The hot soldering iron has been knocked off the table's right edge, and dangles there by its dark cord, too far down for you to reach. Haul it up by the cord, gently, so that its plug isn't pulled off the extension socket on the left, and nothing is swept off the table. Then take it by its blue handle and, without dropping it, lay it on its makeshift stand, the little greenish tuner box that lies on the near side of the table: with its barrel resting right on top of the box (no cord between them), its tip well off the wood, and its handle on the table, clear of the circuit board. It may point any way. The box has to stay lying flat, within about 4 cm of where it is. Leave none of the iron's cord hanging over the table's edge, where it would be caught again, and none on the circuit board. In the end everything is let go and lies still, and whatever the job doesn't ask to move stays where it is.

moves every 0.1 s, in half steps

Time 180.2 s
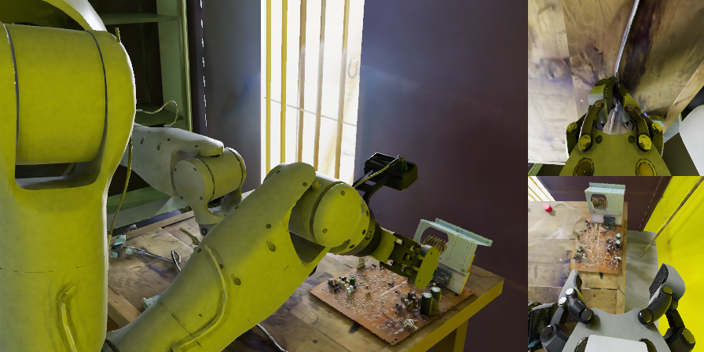C521 R546599423559559556569499428121e452593343 L486637437519597484437500422004e413570497

hold
hold
hold
hold
hold
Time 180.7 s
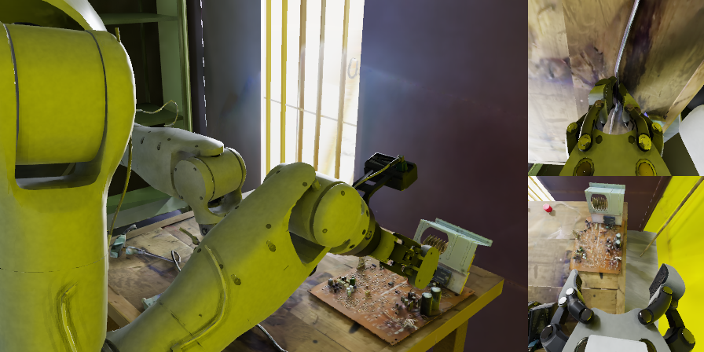C521 R546599423559559556569499428121e452593343 L486637437519597484437500422004e413570497

hold
hold
hold
hold
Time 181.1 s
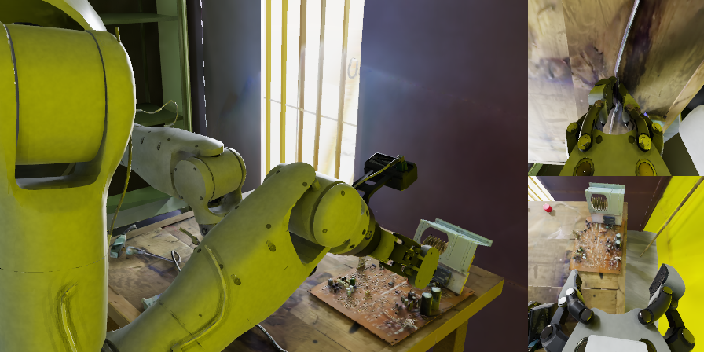C521 R546599423559559556569499428121e452593343 L486637437519597484437500422004e413570497

hold
hold
hold
hold
hold
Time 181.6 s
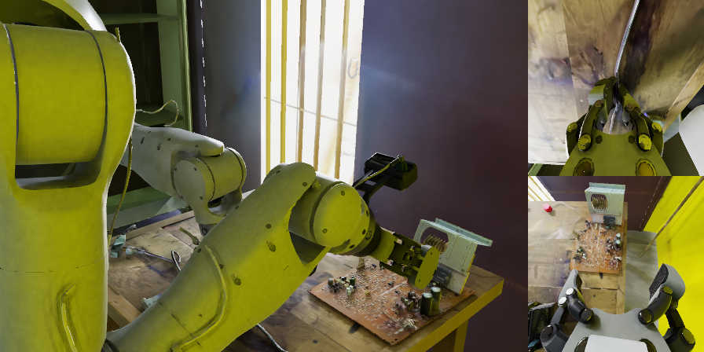C521 R546599423559559556569499428121e452593343 L486637437519597484437499422004e413570497

hold
hold
hold
hold
hold
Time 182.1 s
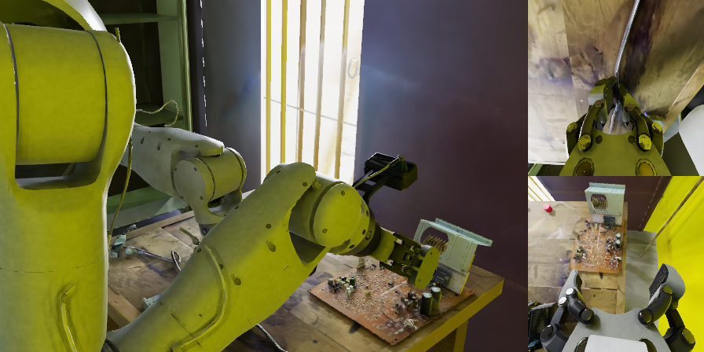C521 R546599423559559556569499428121e452593343 L486637437519597484437499422004e413570497

hold
hold
hold
hold
R497502498498496499460 L501492503499498497497
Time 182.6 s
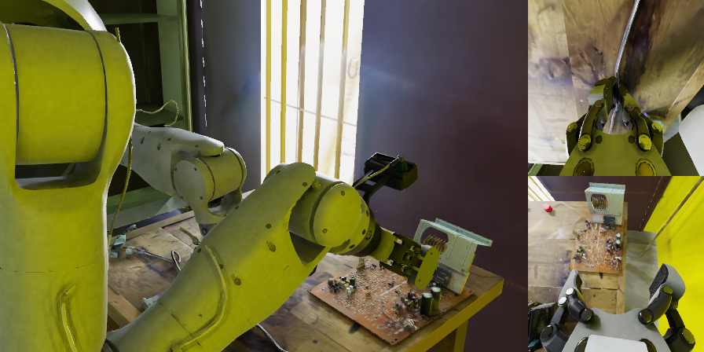C521 R546599423559559556569499428121e452593343 L486637437519597484437499422004e413570497

R493504496497494498460 L500482504
R487510491494486494460 L499456513497496493497
R479516489492478490466 L500436522495494492497e490470541
R476522482489478491478 L500430533496494491497e489460550
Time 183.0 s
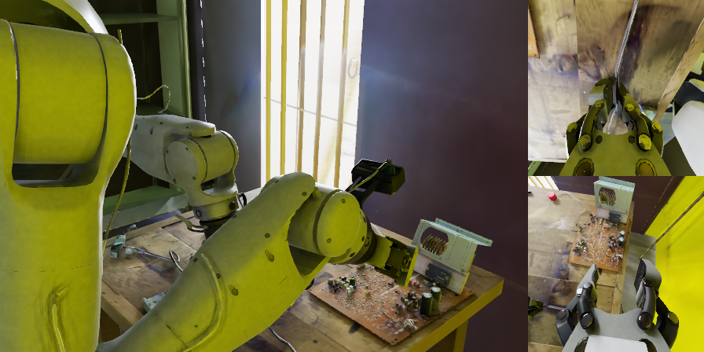C521 R543601422555558560578492437062e451592337 L485628438523595481439498421004e411567502

R476520482489480491490 L497434546499494490497
R479518484489480491500 L497434531498496489497
R479518484489480491500 L495434534496494491497
R477518483489480491500 L491434540495494490497e468460546
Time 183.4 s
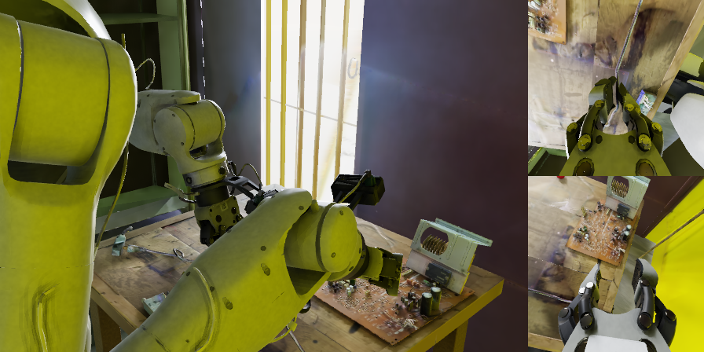C521 R538604419549559564585482451057e450589328 L483616445529593479442499418004e405561510

R476518485491480492500 L492436542496494488497e467454548
R479518484491478492500 L489440550498494489497
R479518484489478491500 L486442548495494490497
R480520483489480491500 L487444551498494489497
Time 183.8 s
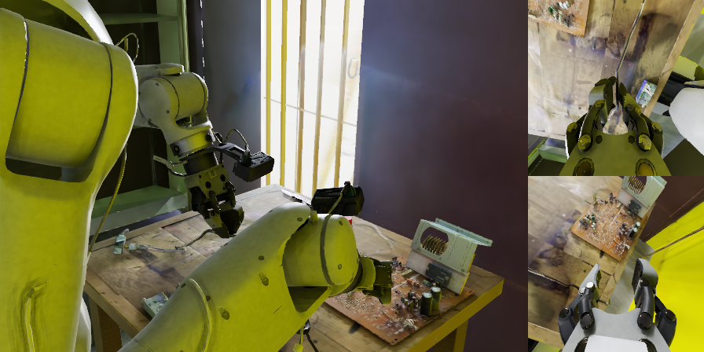C521 R533607417543560568590474466057e450585321 L480605454536590477446500416004e396553518

R477520483489480491500 L482450555498494489497
R477520483489480491500 L475454553495494490497
R479520484489480491500 L474460555495494490497e427456525
R479520484489480491500 L472464558498494489497e420452520
